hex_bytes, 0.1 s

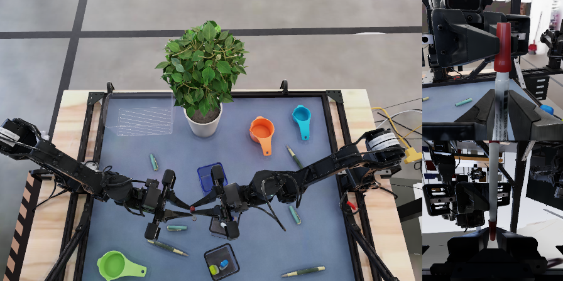R -34 772 161, -97 -4 -24, 24 2 -97, 11. L -53 813 162, 97 2 -24, -24 0 -97, 10. Camera 1035, 1 91 41, 100 -1 0

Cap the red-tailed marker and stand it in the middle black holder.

7D97FF7F980080D80792A80B7FE803800800800FFF
